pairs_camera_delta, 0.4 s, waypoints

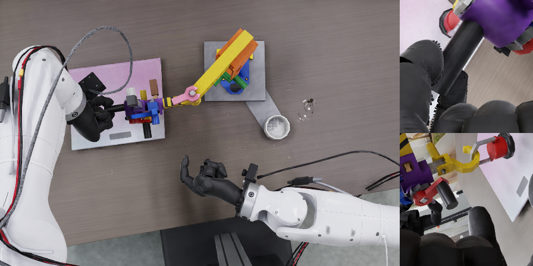R -6 63 992, -37 -41 84, 88 15 46, 40, tips 3 -115 199, 9 -171 195, -2 -123 118, 10 -123 107, 23 -120 99. L -211 -56 965, 32 -44 84, 14 90 42, 13, tips -15 129 193, -17 151 191, -27 122 117, -12 121 111, 6 120 104. Camera 1167, 0 -8 -100

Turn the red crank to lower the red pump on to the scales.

R: position x=-59 y=-10 z=+8 rotation rx=+17.1 ry=-1.3 rz=+1.3 grip=+2 thumb thumb_x=+1 thumb_y=-1 thumb_z=+0 index index_x=+1 index_y=+1 index_z=+0 little little_x=+0 little_y=+0 little_z=+0 | L: position x=-3 y=-4 z=+1 rotation rx=+0.1 ry=-0.2 rz=+0.0 grip=-13 thumb thumb_x=-1 thumb_y=+0 thumb_z=+0 index index_x=+0 index_y=+1 index_z=+0 middle middle_x=+0 middle_y=+0 middle_z=+0
